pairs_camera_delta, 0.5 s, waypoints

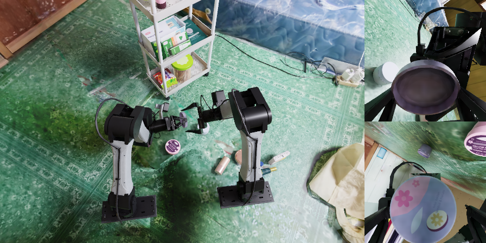R 19 -5 998, -94 19 30, 20 98 2, 98. L -2 -3 1003, 93 -21 29, 29 -5 -96, 76. Camera 1070, -2 -47 -88

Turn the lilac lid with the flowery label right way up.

R: position x=-1 y=-4 z=+6 rotation rx=-0.1 ry=+1.2 rz=-0.1 grip=+1 | L: position x=+0 y=+0 z=+0 rotation rx=+0.0 ry=+0.0 rz=-0.1 grip=-41
